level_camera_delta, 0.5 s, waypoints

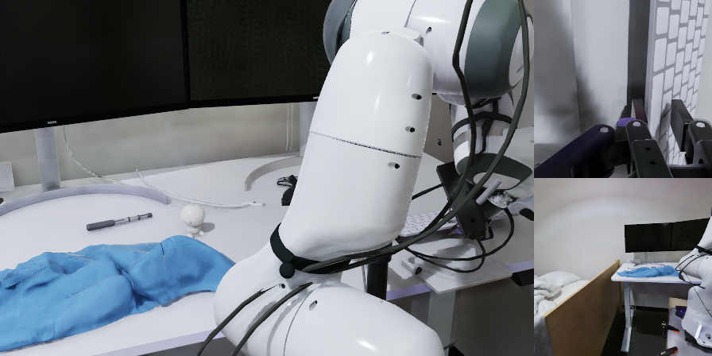R 366 534 1135, -24 72 65, -26 -69 67, 24. Camera 567, 0 36 93, 100 0 0

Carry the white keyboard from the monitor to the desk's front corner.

R501510495499500500501
